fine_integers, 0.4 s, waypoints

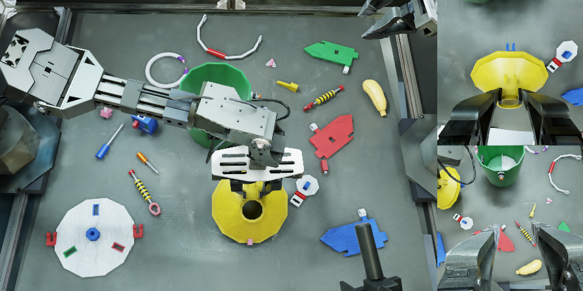R 110 -223 311, 1 64 -77, 100 0 1, 37. L -108 -46 107, -1 1 -100, 6 -100 -1, 34. Camera -374 3 836, 44 2 -90, 3 -100 -1
11029,-22264,31056,-18216,-18203,-6672,3709,-10790,-4638,10717,-31319,-915,150,3437

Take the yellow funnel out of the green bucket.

11121,-21912,30976,-18232,-18176,-6627,3615,-10585,-4832,9917,-31379,-1110,93,0
